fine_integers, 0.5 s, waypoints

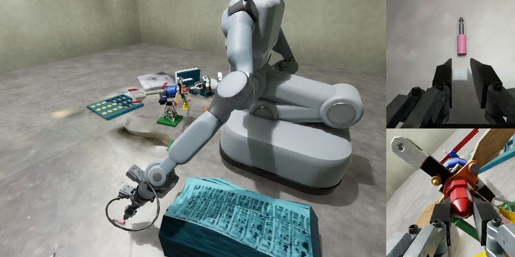R 386 -39 259, 91 37 -18, 17 -73 -66, 22. L 175 788 59, 47 22 -85, 18 -97 -15, 20. Camera -277 1069 770, 41 -73 -54, -87 -49 1
38629,-3913,25880,-19689,3476,-14139,2188,17459,78820,5882,-28463,-2037,-7511,1993

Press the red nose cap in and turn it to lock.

38481,-3576,25871,-19515,4138,-14009,0,17452,78827,5882,-28460,-2027,-7515,2072
